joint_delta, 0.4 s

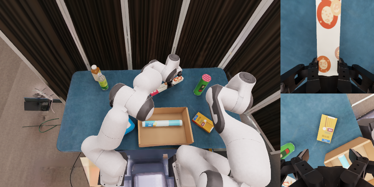R joints -14 -39 -9 -153 -6 114 50, 311 -387 302, 0 0 -100, -91 41 0, 85. L joints -34 37 1 -93 -1 130 -19, 579 -123 103, -1 0 -100, -85 -53 0, 33. Camera -93 49 1205, 47 3 -88, 5 -100 -1

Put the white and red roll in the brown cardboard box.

R500500500500500500500501 L485391488358510537512467
